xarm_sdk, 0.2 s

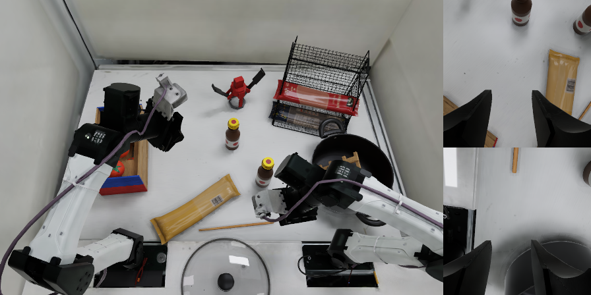R 96 -152 162, 2 29 -96, 98 20 8, 38. L 264 161 293, 56 -59 -58, -73 -69 0, 40. Camera -155 46 951, 49 -1 -87, 0 -100 1
right.set_servo_cartesian([96.3, -152.1, 161.7, 175.1, -16.3, 103.1])
right.set_gripper_position(371)
left.set_servo_cartesian([264.4, 161.4, 293.3, 179.8, -54.8, -46.5])
left.set_gripper_position(393)

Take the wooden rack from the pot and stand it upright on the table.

right.set_servo_cartesian([117.2, -184.9, 162.1, 174.5, -9.1, 103.4])
right.set_gripper_position(365)
left.set_servo_cartesian([264.3, 161.3, 293.2, 179.9, -54.7, -46.5])
left.set_gripper_position(391)
